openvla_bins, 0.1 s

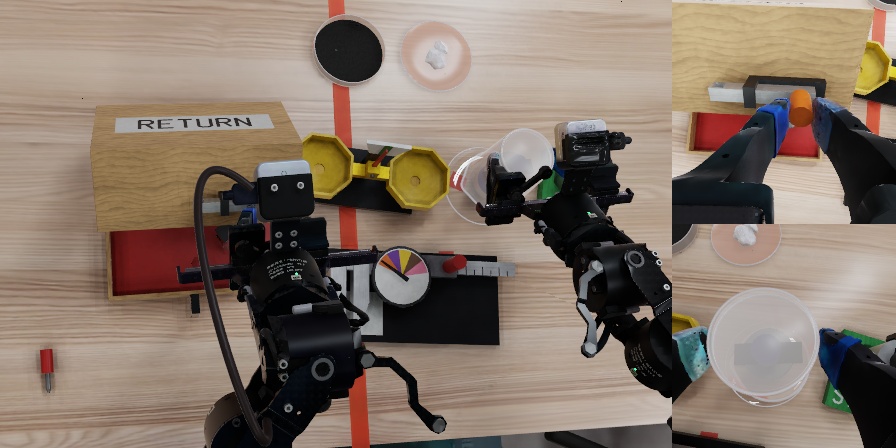R 202 -72 859, -24 -60 76, 97 -10 22, 64. L -66 -10 724, -24 -52 82, 97 -10 23, 14. Camera 873, 20 -20 -96

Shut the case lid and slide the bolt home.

127 129 130 128 128 128 162 128 137 133 127 128 128 21
